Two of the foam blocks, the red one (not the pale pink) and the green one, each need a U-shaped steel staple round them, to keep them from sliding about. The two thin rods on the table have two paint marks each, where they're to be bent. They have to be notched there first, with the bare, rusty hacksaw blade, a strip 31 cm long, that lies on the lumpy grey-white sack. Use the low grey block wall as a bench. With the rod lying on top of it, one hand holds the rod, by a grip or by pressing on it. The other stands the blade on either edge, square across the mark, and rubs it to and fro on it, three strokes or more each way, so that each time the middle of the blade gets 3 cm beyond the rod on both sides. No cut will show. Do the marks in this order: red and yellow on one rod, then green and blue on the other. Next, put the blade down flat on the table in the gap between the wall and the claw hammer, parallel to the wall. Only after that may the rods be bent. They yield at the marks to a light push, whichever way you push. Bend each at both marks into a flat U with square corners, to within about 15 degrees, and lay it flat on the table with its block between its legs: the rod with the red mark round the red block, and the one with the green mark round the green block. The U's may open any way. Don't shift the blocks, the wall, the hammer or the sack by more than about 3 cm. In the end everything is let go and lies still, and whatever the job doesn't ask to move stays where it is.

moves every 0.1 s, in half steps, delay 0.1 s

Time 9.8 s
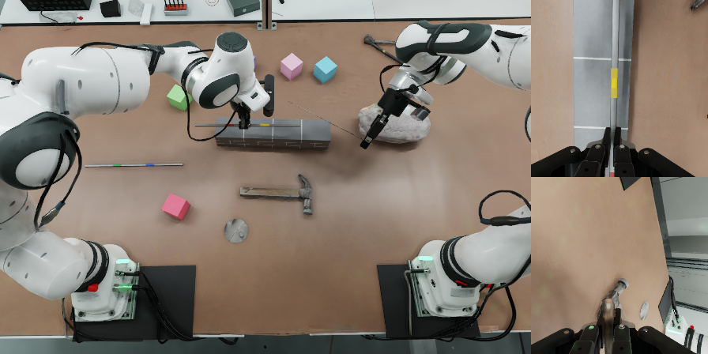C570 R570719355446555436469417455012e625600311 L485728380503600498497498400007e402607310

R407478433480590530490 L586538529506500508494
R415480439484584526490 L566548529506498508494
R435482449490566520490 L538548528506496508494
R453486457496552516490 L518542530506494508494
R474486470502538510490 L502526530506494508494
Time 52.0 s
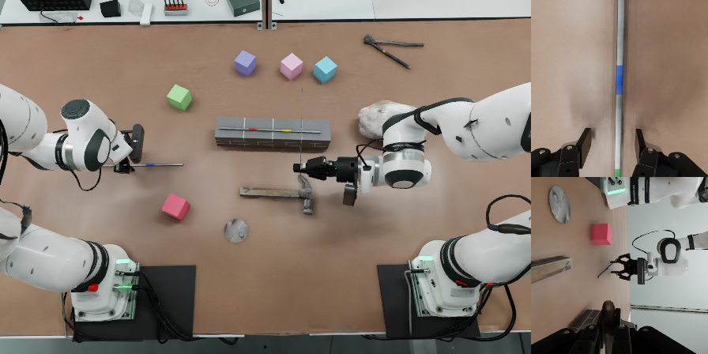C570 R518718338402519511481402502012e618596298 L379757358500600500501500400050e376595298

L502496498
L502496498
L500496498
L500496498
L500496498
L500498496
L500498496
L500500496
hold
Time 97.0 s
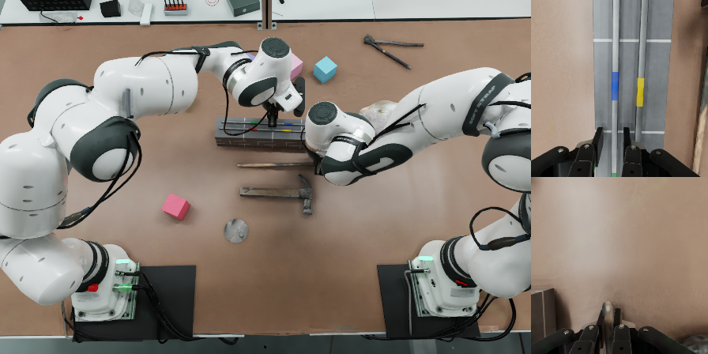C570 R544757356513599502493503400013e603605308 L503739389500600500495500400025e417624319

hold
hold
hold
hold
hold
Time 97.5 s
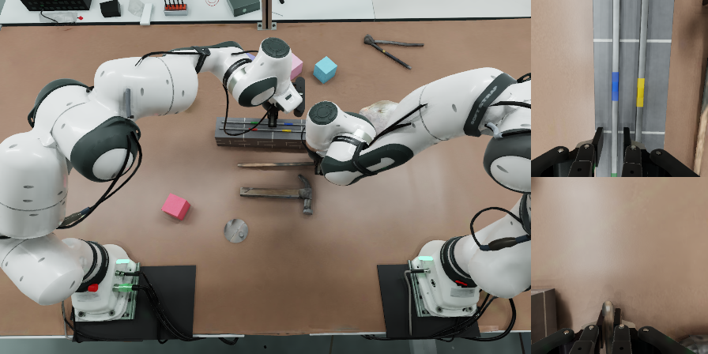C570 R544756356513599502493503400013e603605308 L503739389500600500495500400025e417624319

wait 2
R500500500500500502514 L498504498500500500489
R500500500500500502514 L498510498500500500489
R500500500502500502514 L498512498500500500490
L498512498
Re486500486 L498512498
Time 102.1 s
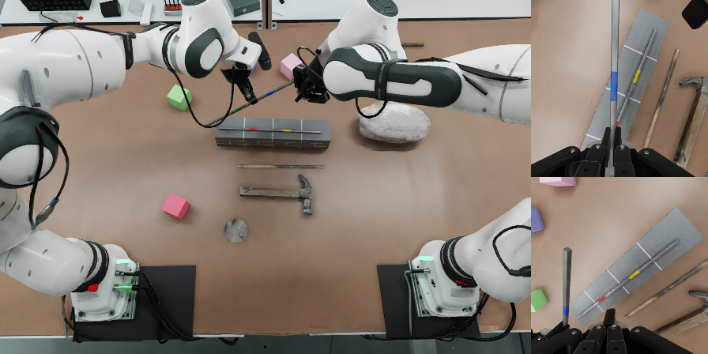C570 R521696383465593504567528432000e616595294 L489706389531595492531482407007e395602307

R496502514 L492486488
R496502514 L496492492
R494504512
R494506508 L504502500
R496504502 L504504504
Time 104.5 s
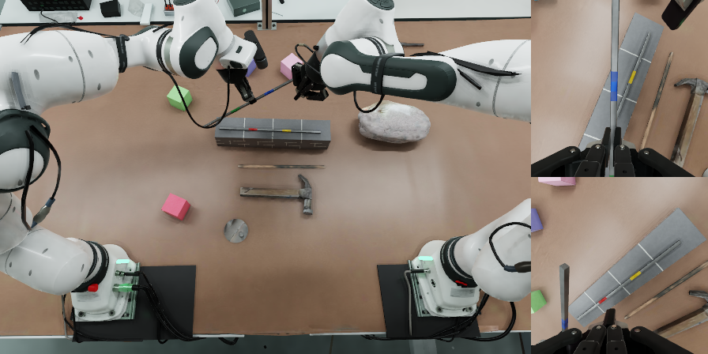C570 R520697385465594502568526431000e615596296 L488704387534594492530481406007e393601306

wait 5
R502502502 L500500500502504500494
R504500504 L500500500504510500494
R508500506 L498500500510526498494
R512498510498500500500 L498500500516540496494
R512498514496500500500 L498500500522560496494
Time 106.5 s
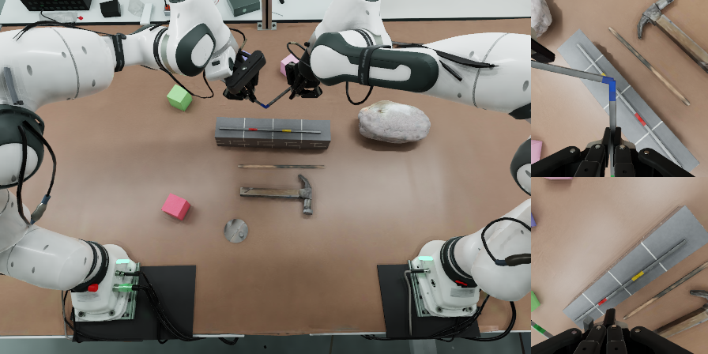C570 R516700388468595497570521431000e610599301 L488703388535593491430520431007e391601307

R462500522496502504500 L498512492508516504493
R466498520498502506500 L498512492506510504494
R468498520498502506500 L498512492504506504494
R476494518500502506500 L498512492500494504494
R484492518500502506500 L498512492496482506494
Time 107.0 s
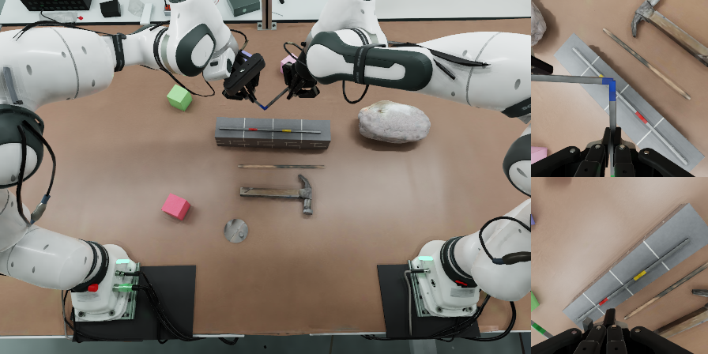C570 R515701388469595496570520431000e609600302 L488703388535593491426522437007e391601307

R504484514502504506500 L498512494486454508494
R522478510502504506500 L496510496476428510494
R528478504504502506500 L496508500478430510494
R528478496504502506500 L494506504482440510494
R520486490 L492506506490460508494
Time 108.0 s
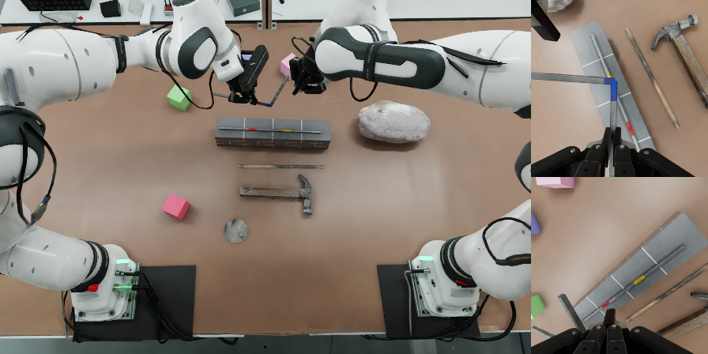C570 R519698390467594498568522430000e612598300 L489704386535593490456507411007e392601307

R500498494 L492504506502494504494
R500496496 L494502504
hold
hold
hold
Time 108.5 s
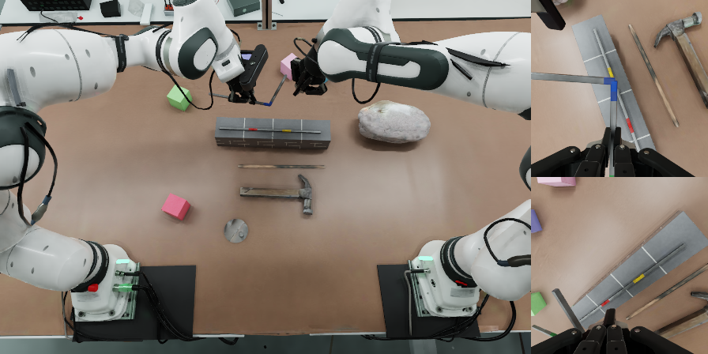C570 R520697389466594499568524431000e613598300 L488704387533594491458506409007e392601306

hold
hold
hold
hold
hold
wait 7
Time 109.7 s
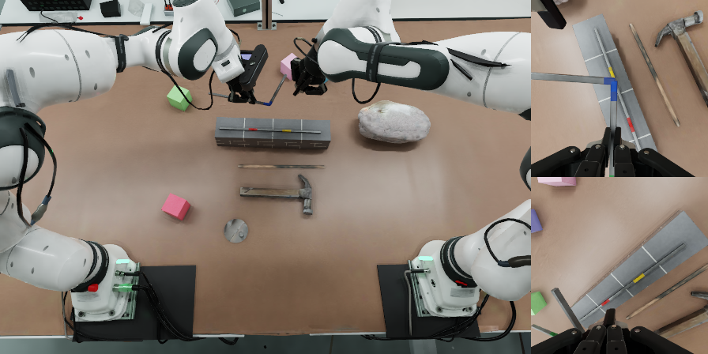C570 R520697389466594499568524431000e613598299 L488704387533594492458507409007e392601306

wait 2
L500500500498496500494
R498502500 L500500500496490500494
R500502498 L500500500492476502494
R500502494 L502500500486464502494
R500500490502500500500 L502500498480448504494
R502498486504500500500 L504500498476434506494
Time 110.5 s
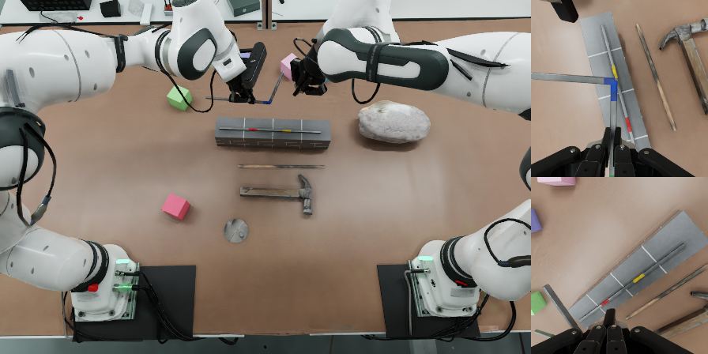C570 R519697389466594498568524431000e612598299 L487704387533594492470503405007e392601306

R504496482506502500500 L504498496470416506494
R506494478508502500500 L506496496464404508494
R510490472508502498500 L506496496460390508494
R512488466510504498500 L506496496456382507494
R514486464510504498500 L506496494454376507494
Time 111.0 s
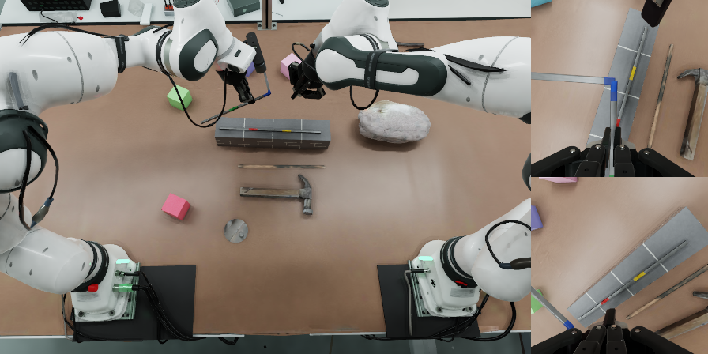C570 R518698387465594501568526432000e613597298 L487705388532594494529484406007e393601305

R516486464510504496500 L508496494452374505494
R518486464512504494500 L510494492450374505494
R518488464512504494500 L512494490450374503494
R516488464512504494500 L514492490448372503494
R514490464512504494500 L514492490448372503494
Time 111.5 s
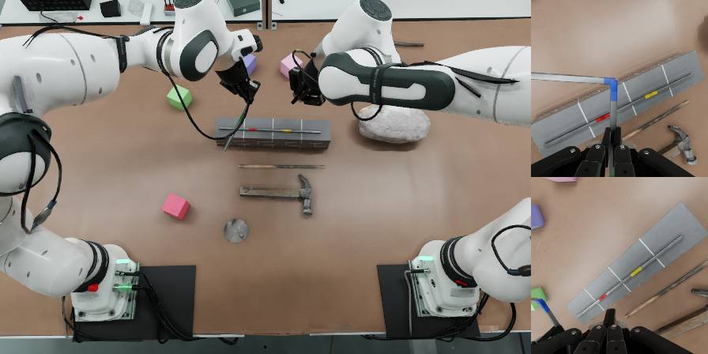C570 R518698382465594505568529432000e615595294 L486705388531595495589470465007e394600304

R512490464512504494500 L516492490448372503494
R510488464512504494500 L516492492450374501494
R510488464512504494500 L518492492450374501494
R510488466512504494500 L518492492450372501494
R510488466512504494500 L516492490448372503494
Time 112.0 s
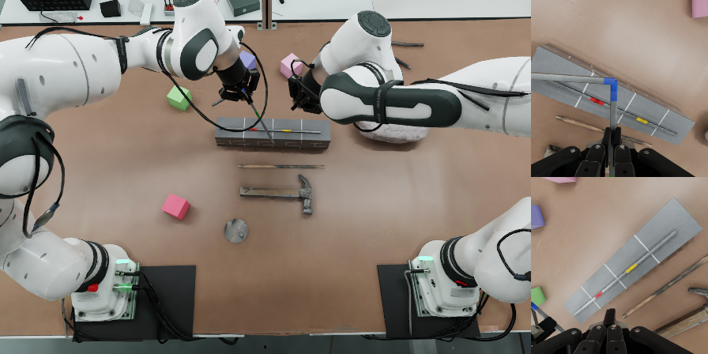C570 R518697376467594510567531433000e618594290 L486705388531595495582476552007e395600303

R510488464512502494500 L516494490448372503494
R498492472510502494500 L518494490450378501494
R488496478510502494500 L518494492452382501494
R474502486510502496500 L520492496458392500493
R458508486508502496500 L520492502462402500493
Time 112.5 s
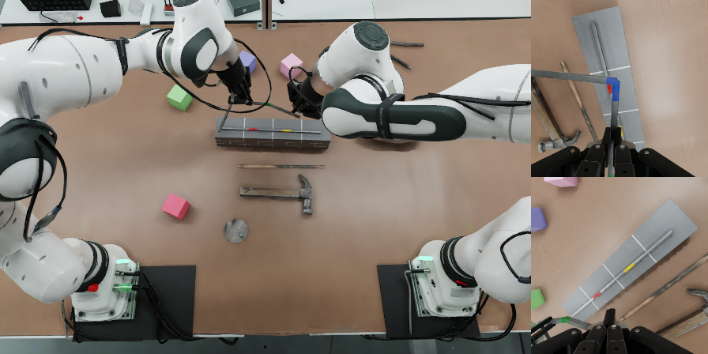C570 R518697374469594515567532434000e619593288 L486705387530595494519501598007e396600302

R450514489506502496500 L518492502470418500493
R448516493506502496500 L518494504474432498493
R452512499 L520492504480450496493
R456506503 L522492502484462494493
R464498504 L524492500488476492493
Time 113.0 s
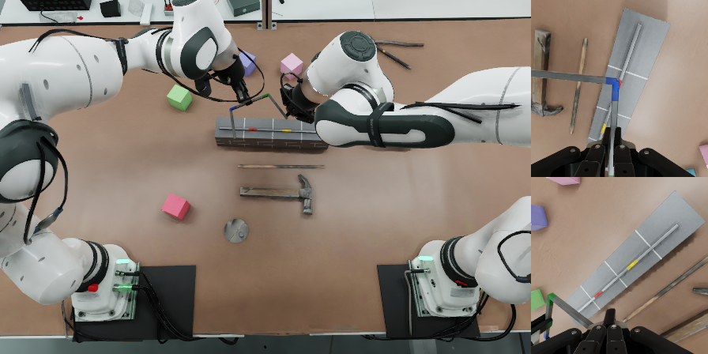C570 R513700373471594517567533434000e616594290 L485705387529595493475514596007e397600302

R470494504 L526492498492486492494
R474492502 L526492496494490492494
R478492500 L526494496494492492494
R486488496 L528494494498504492494
R492486494 L524494496502516492494
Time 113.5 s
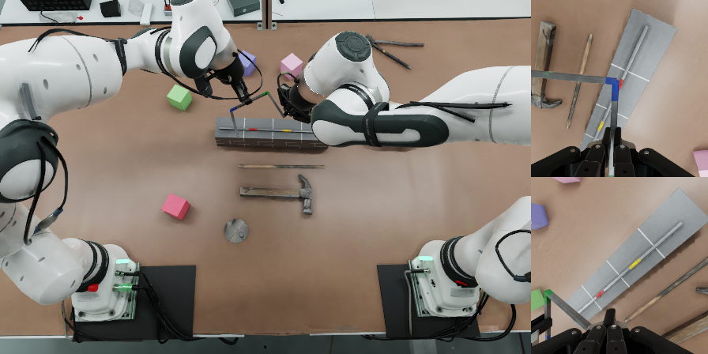C570 R512701373471594518567533434000e615594291 L485705387531595493468517593007e397600302

R510480488500500500500 L520496498512544492494
R528474486 L518498500520566490494
R536472488498500502500 L514500500520566490494
R542474487 L508504502518558492494
R542482487 L504504504510538494494
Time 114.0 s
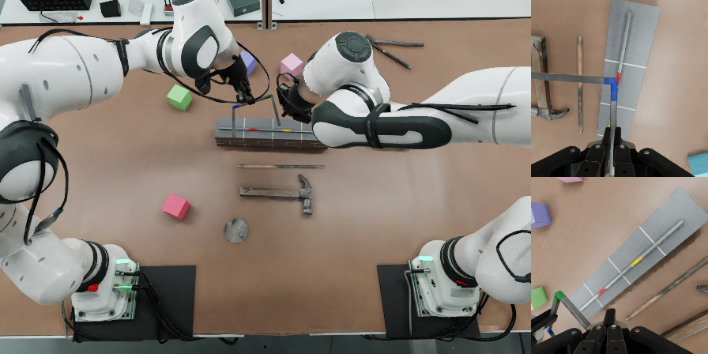C570 R511699373471594518567534434000e616594290 L487704386532594493494509599007e397600302

R538488488 L502506504506524496494
R532492490 L502506504502514498494
R528494490 L502506504500510498494
R526494492 L502506504500510498494
R524492492 L502506506500510498494
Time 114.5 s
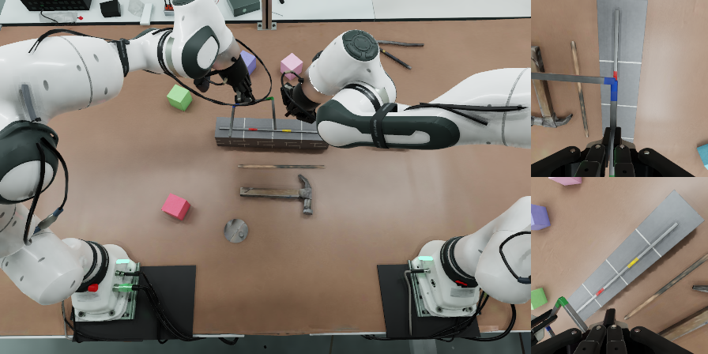C570 R514698372470594518567534434000e618593288 L488704386532594493503506600007e397600302

R516492494 L500506506500508498494
R508494494 L502506504
R500498496 L504506502
R496502498 L506506500
R494504500 L506504500
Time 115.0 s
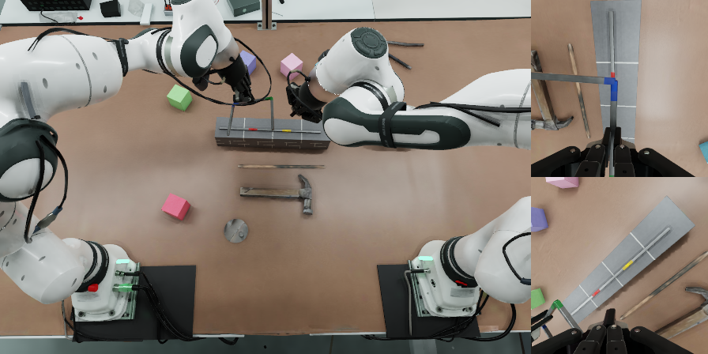C570 R517696371470594517567533434000e620592286 L487704387533594493507505600007e397600302

R496504502
R496502504
R496502504
R496502504 L498496498
R496502504 L496498498
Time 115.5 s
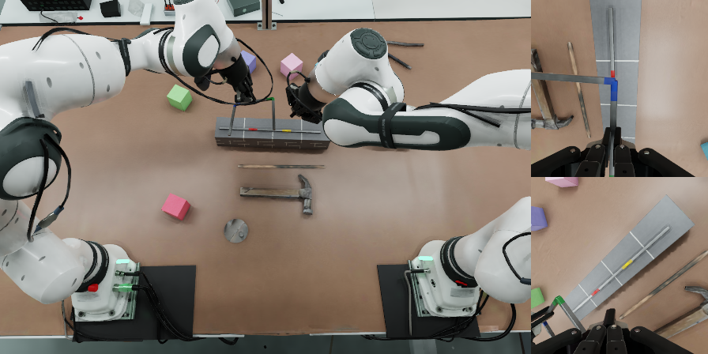C570 R517697371471594517568533434000e620592286 L488705387533594492508506600007e397601303

R496502504 L496498498
R496502504 L496498498
R496502504 L496498498
R496502504 L496498498
R496502504 L496498498
R496500504
R494500504
R494498504
R496498504
R496498502
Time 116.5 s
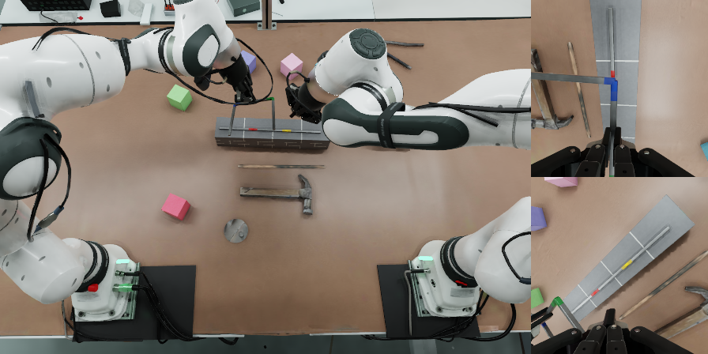C570 R517697371471594517568533434000e620593287 L488705387533594492508506600007e397601303

hold
hold
hold
hold
hold
hold
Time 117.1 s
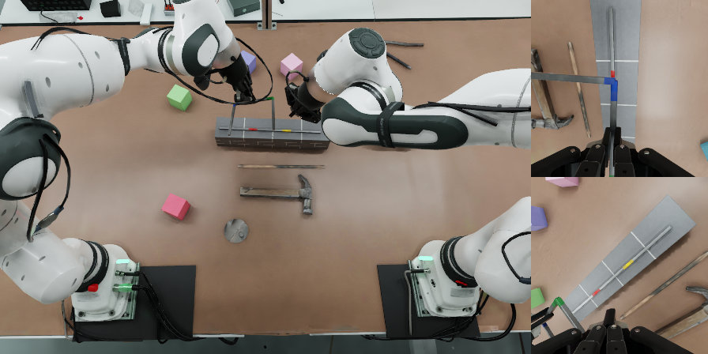C570 R516697371471594517568533434000e620593287 L488704387533594492508506600007e397601303

hold
hold
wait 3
R508500502 L496502508
R514500502498500500500 L488504514502502502494
R534500508494500502500 L466512534504508506494
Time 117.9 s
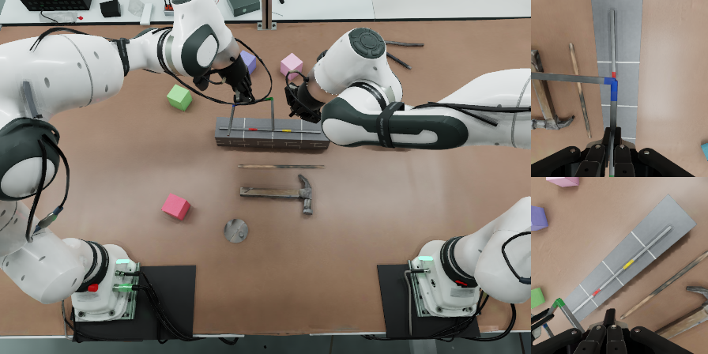C570 R516697371470594517567533434000e620593287 L487704387533594492507506600007e397601303

R554500511490498502500 L443520551506514510494
R582500515488494504500 L411532579508520516494
R602500515484494502500 L389542605510526522494
R610496507484492502500 L374550627512530526494
R606490499484492502500 L370556640512532528494
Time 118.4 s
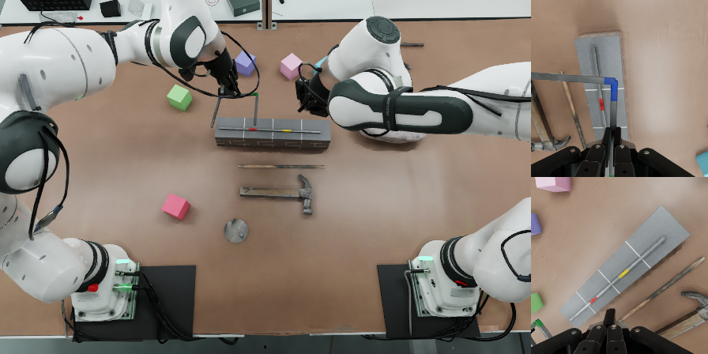C570 R525698376468594511566530431000e621592288 L473707396528596493516503599007e395602306

R586488491488494504500 L372562644512532528494
R570488485490494504500 L372564644512534530494
R550490479492494502500 L374568643514536532494
R538494476494494502500 L376570643514538534494
R526494476496494502500 L386578633512532528494
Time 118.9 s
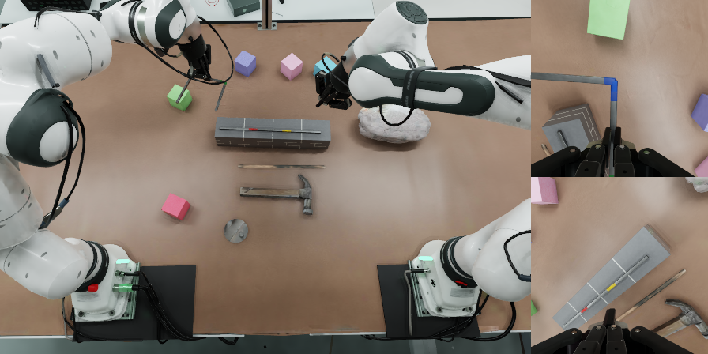C570 R536697379466594505566527430000e625592287 L448715418512599496534499594007e395608316

R522494476498494500500 L395584625508526524494
R522494476 L411588607506516518494
R520494478 L423588595504512514494
R520494478 L445576577504508510494
R520492480 L461564566504506508494
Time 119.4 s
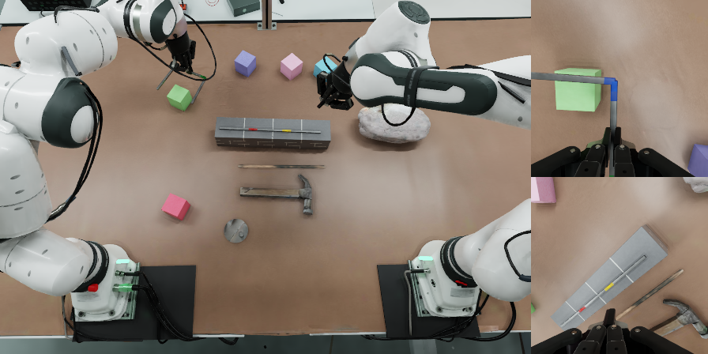C570 R537697378466594503567527431000e626592286 L429728434503600498544500590007e395618327

R516494486 L477546552504506508494
R510496492 L488534540504506506494
R502500498 L494524534504506506494
R498502502 L494518528504504506494
R496504504 L494516526504504506494
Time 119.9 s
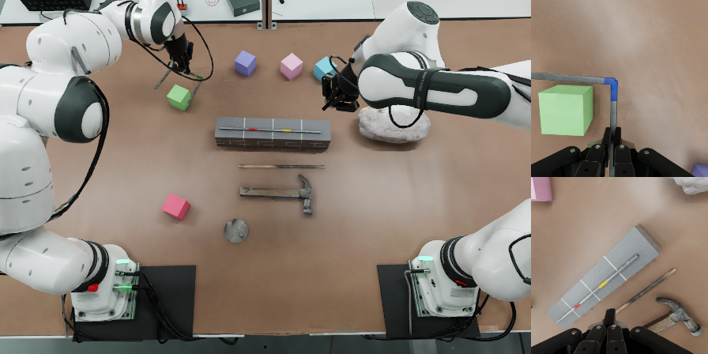C570 R540696376466594503568526432000e628591284 L426734439503600498545500589007e395623332

R494504504 L492516524504504506494
R494504504 L492518524504504506494
R494504504 L492518524504504506494
R494504504 L494516522504504506494
R494504504 L496514518
R496504504 L500508510
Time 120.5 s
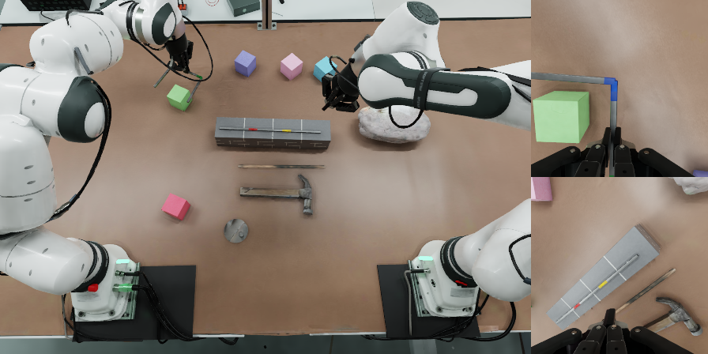C570 R540696376466594503568526432000e628591284 L425735441500600500546500589007e395625333

R496502504 L502502504
R496500506
R496498506 L500494498
R496498506 L500496496
R498498506 L500496494
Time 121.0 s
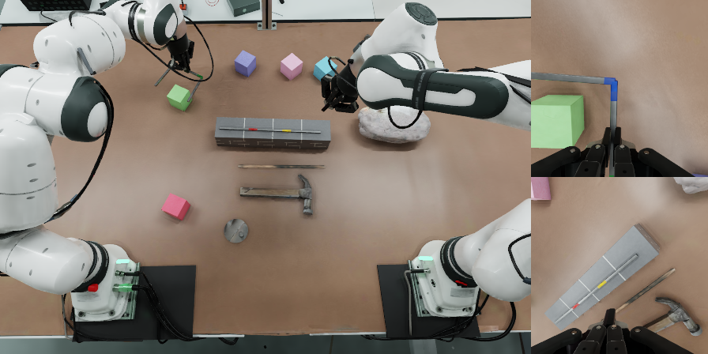C570 R540697376466594502568526432000e628591284 L425736443500600501547500588007e396626334

R498498504 L500498494
L500498494
L498498494
L498498494
L498498494
L498498494
L498498494
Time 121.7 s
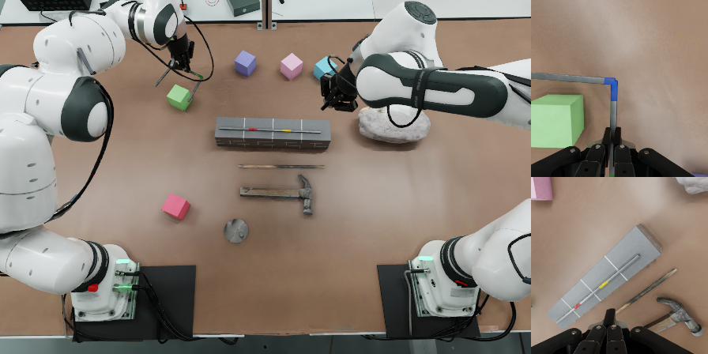C570 R539696376466594502568526432000e628591284 L425736443500600501547500588007e396626334

L498498494
L498498494
L498498494
L498496496
L500496496
hold
